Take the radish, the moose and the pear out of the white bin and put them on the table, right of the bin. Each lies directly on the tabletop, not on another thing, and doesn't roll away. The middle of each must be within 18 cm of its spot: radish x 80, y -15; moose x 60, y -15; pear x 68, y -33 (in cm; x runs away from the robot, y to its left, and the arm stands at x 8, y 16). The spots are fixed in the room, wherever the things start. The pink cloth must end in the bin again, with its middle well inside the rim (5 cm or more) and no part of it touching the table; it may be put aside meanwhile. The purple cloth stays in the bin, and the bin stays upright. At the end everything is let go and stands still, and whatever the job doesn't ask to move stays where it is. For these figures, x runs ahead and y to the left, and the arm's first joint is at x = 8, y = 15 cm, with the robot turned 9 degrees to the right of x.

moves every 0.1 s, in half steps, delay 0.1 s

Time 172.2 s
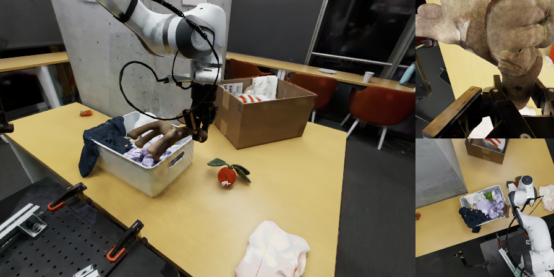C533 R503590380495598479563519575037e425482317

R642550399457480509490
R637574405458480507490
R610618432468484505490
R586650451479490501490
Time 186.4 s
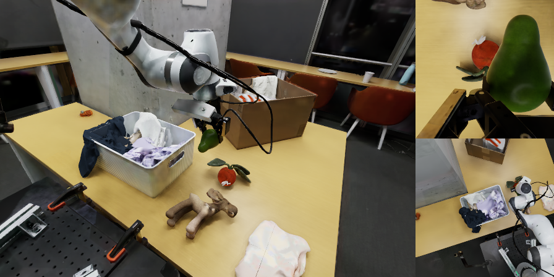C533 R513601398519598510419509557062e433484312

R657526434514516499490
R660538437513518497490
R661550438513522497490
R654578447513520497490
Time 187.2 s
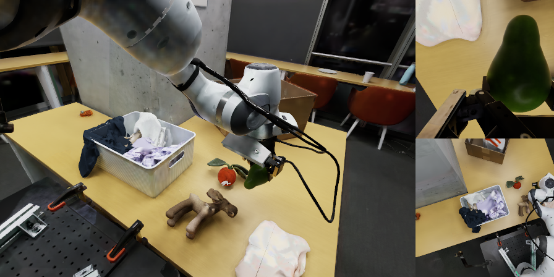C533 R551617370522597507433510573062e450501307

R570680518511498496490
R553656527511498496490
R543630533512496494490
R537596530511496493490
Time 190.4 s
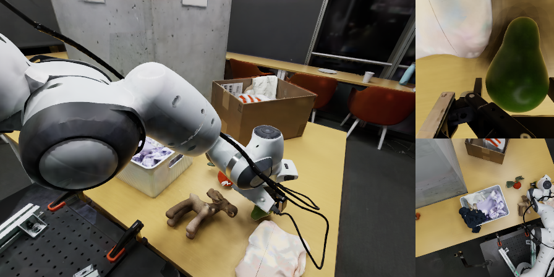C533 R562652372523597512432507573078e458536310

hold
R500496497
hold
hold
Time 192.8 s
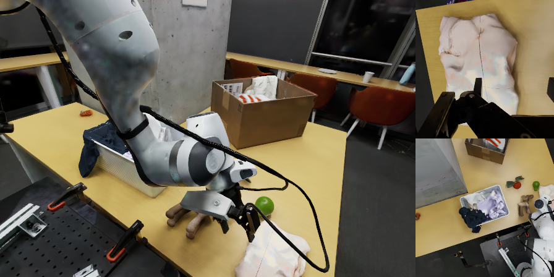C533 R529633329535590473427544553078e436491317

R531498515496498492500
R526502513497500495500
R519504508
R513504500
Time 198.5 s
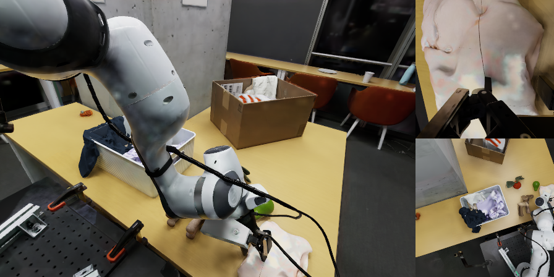C533 R544654326539588473428547551053e447512320

R496496499499500502460
R494498498499500502462
R493500497499500502470
R494502498499500502470
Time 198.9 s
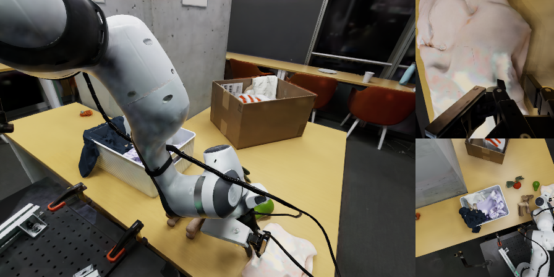C533 R544653327539588473428547551030e447512320

R496500499500500500470
hold
hold
hold
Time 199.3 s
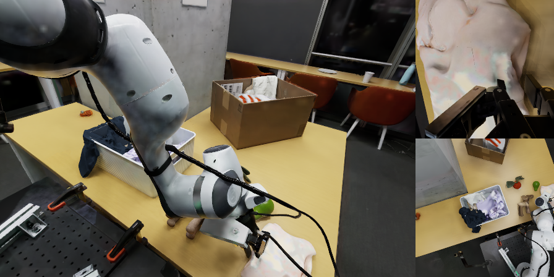C533 R543653326539588473428547551030e447512320

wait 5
R503486500
R503472497
R502436494
R503406490
R501364486
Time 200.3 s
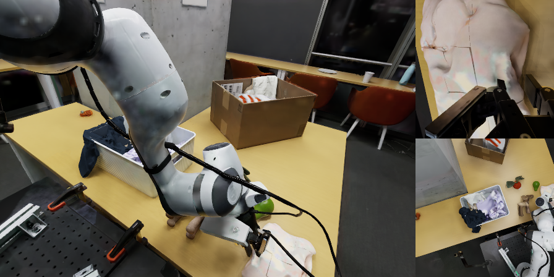C533 R544650326539588473429547552030e446508320

R498332477
R491312472
R488302470496500505490
R478302477496500505490
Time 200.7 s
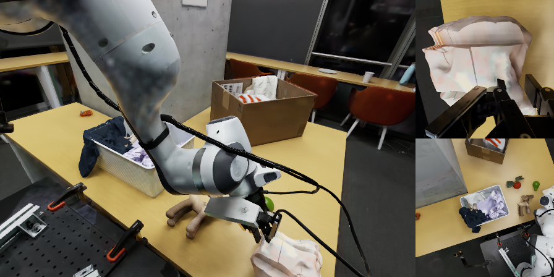C533 R546628325541588474429548552030e441494314

R469304488498500506490
R449318515498498506490
R432328543499496504490
R411356575499496504490
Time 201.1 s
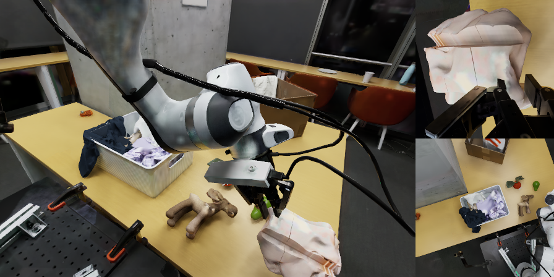C533 R543601325540588474429548552030e430478305

R399378596497494503490
R391408612497496503490
R390428619
R395442623497500500490
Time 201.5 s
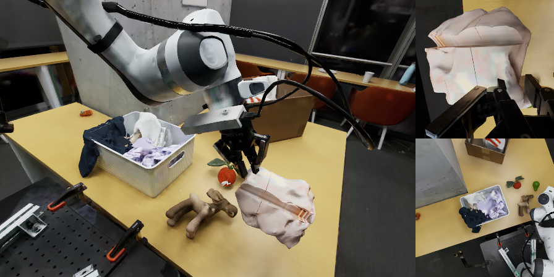C533 R528584341539589475426546549029e418468300

R399448624498500499490
R403448622497500497490
R406446625
R406444625498502496490
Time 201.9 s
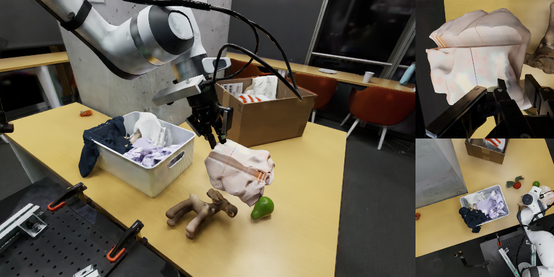C533 R510579360539589476424546547029e411465301

R405446629500502497490
R401450628
R398454626498502499490
R393462625
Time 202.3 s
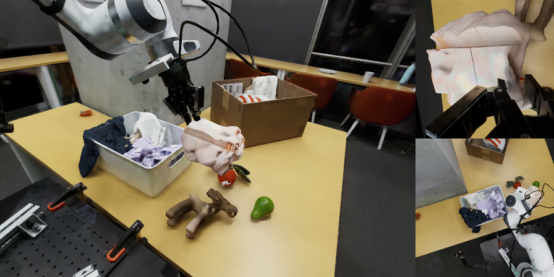C533 R492573379540589477423546545029e406465304

R391468625
R385478623498506499490
R383486621498508499490
R378494618498508499490
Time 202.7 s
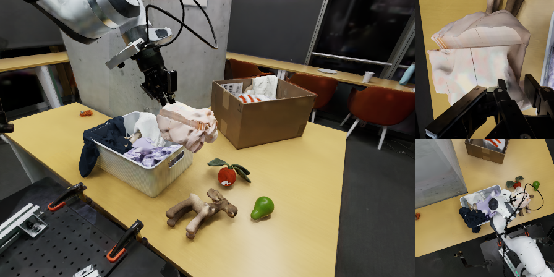C533 R472569396541589478423547543029e401466308

R375498615498508499490
R374504614498508499490
R372508613498508499490
R380538606500508500490
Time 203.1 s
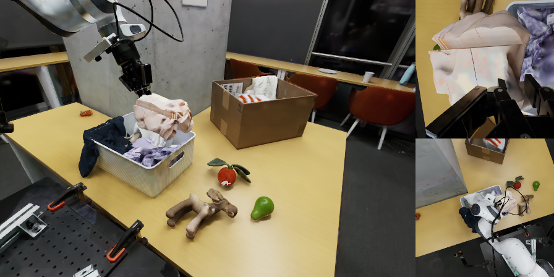C533 R450569410541588478423547543029e397469316

R388566602500508500490
R420610582497510500490
R448644564497510500490
R482662545497510500490
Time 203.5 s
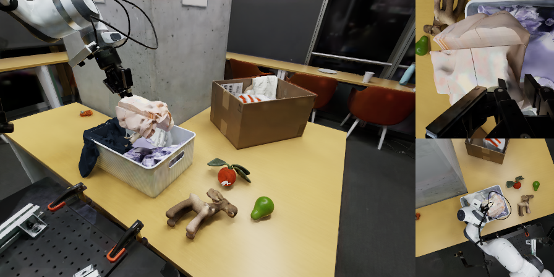C533 R431580422542588478423547543028e394476325

R502670538500508500490
R516648534503506500490
R520626532504504498490
R525592533505504497490
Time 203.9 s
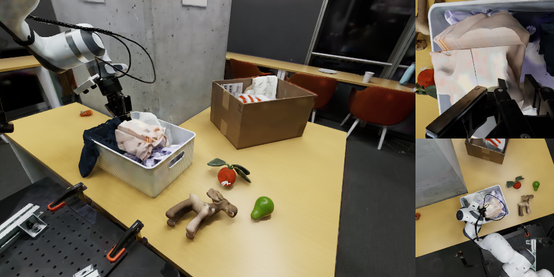C533 R427604423539588474423547543028e394486335

R523566532507504495490
R520552526504504495490
R518550522
R516538518
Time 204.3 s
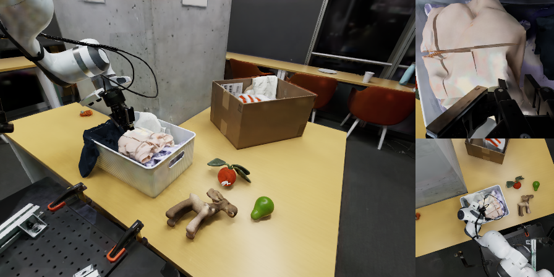C533 R428614424540588476423547544028e395492340

R517528517
R516518515
R516510515
R516510515
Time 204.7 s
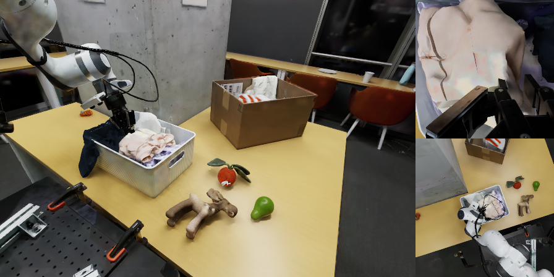C533 R428617425540588475423547544028e395494341

R516510515
R516508515
R514508511
R511506509
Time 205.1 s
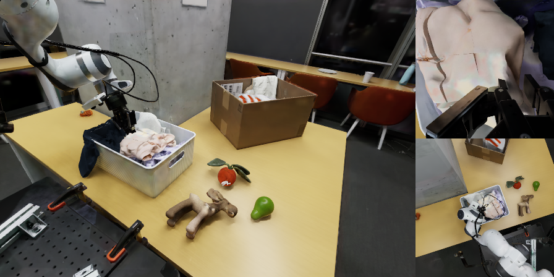C533 R429618426541588476424547545028e395495341

R507502503
hold
R498498496
R497498495
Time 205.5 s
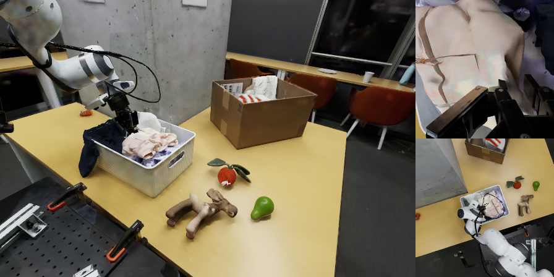C533 R430619427541588476425547546027e396496342

R497498495
R497498495
R495498496
R495498496
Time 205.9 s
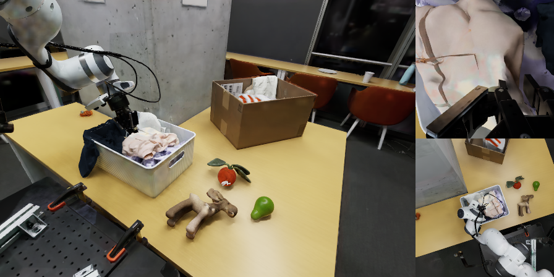C533 R430619427541588476425548546027e396496342

R495498496
R497498497
R497498497
hold
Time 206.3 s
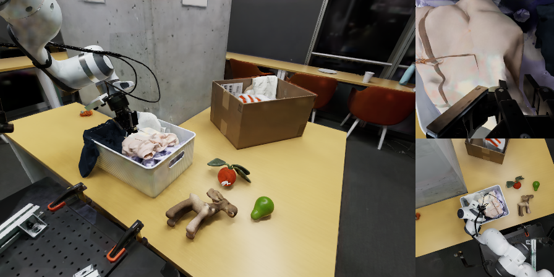C533 R430619427541588475425548546027e396496342

R498498499502500501528
R500498497502500501528
R500498497502500501528
R500496497502500501521
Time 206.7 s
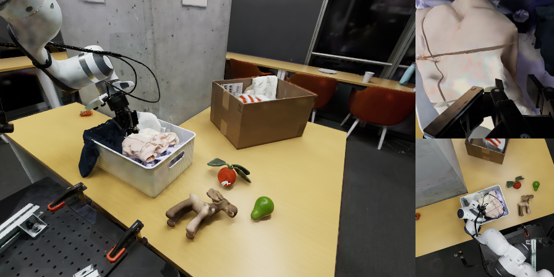C533 R430619427541588475425548546043e396496342

R500496497502500501511
hold
hold
hold
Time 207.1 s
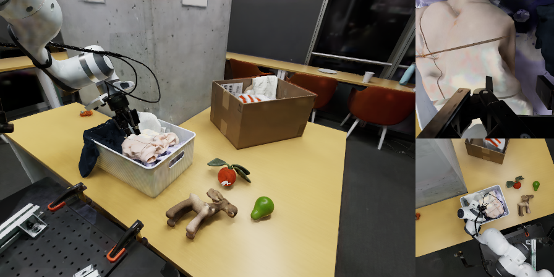C533 R430619427541588475425548546055e396496342

hold
hold
hold
hold
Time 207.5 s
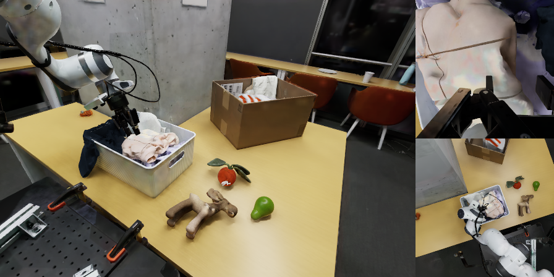C533 R430618426541588476425547546055e396495342

hold
R489480507
R480454512
R468414510503500505500
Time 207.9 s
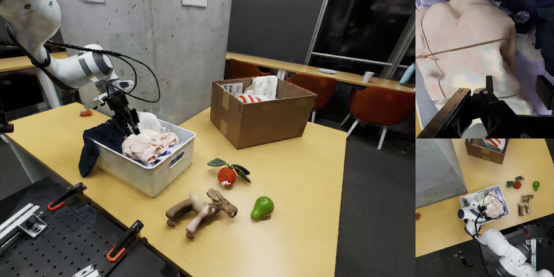C533 R429617427540589477424547546055e396493341

R458378504506500512500
R458354479510500526500
R463342457514500537500
R476354441515498538500
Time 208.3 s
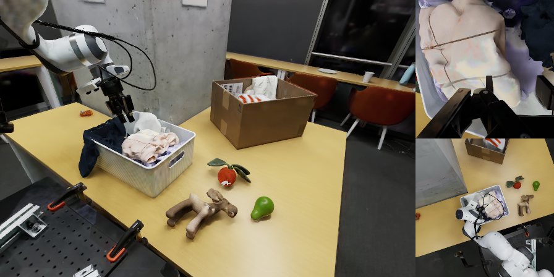C533 R424602430534592482422538549055e396486335

R482372439517498537500
R486408447514496530500
R483436458512496523500
R485468475507496516500
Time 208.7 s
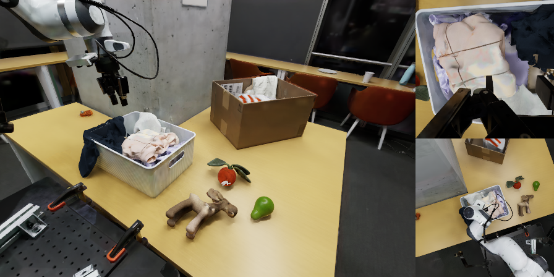C533 R422582423517598490417520552055e398473320

R486490486504496508500
R490502497501496506500
R490506502501496506500
R493504505
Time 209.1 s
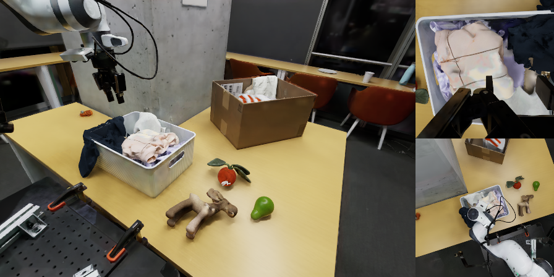C533 R421580420514599493416516553055e397469315

R497502507
R499500507
R499500507
R499500507
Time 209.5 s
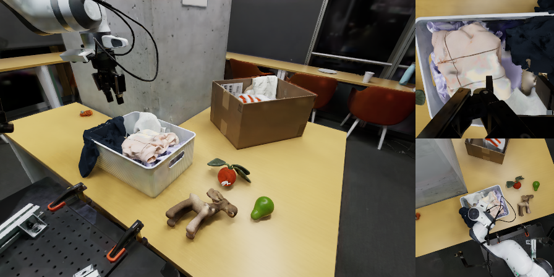C533 R420580420512599493416514552055e397469315

R499500507
R501500506
R501500506
R501500506
R501500506
R502502504
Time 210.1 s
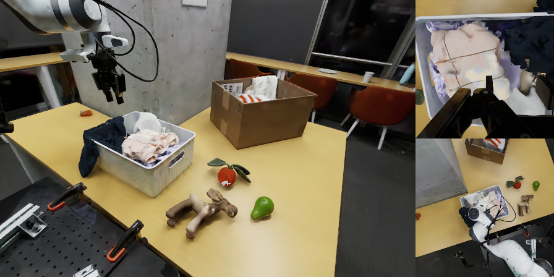C533 R420580420512599493415514551055e397469315

hold
hold
hold
hold
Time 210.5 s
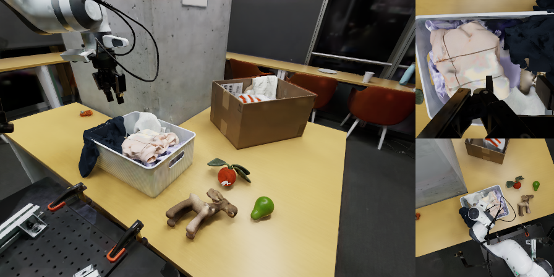C533 R420580421512599493415513551055e398469315

hold
hold
hold
hold
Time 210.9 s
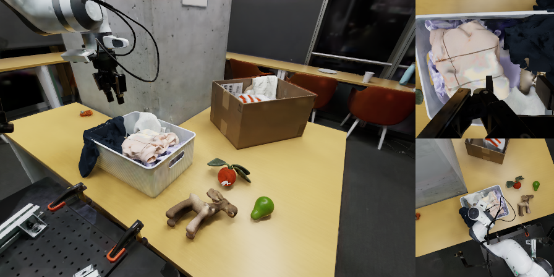C533 R420580421512599493415513551055e398469316

hold
hold
hold
hold
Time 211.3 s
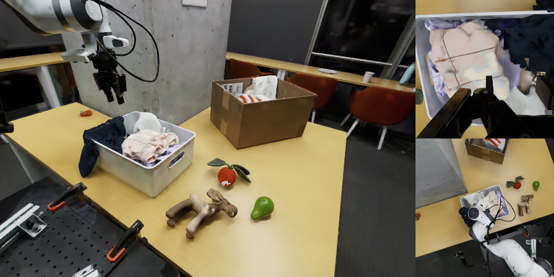C533 R420580421512599493415513551055e398469316

hold
hold
hold
hold
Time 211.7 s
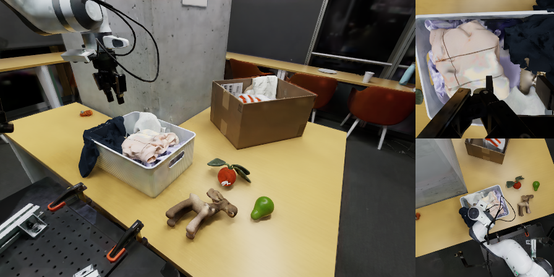C533 R420580421512599493415513551055e398469316

hold
hold
hold
hold
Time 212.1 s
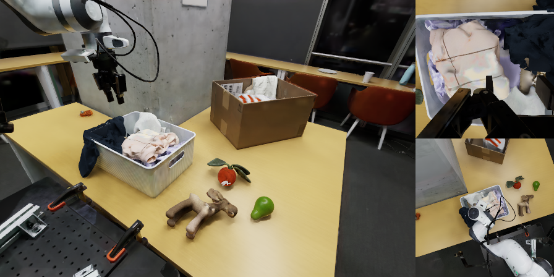C533 R420580421512599493415513551055e398469316

done
